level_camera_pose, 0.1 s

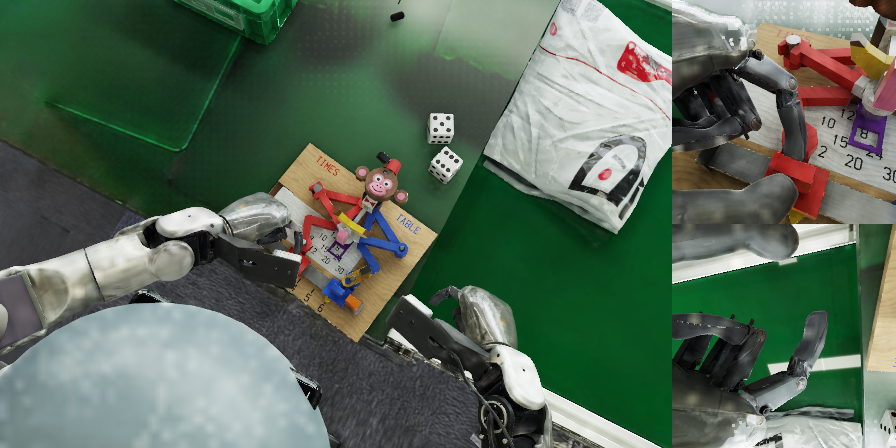R 140 1047 151, -48 87 8, 29 7 95, 36, tips 93 96 104, 39 147 135, 15 103 70, -4 109 76, -20 104 68. L -68 1101 258, 47 81 -36, -61 -1 -79, 9, tips 90 -113 94, 40 -130 128, 15 -102 70, -3 -112 70, -17 -107 70. Camera 1157, 0 96 27, 100 0 0
R535762288452587508529507595036t500500500i500500500m500500500r500500500l500500500 L483775314547581464439499421009t500500500i500500500m500500500r500500500l500500500

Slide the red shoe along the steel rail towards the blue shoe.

R540760287454589506526507596041t500501500 L484775313546580463438499421000
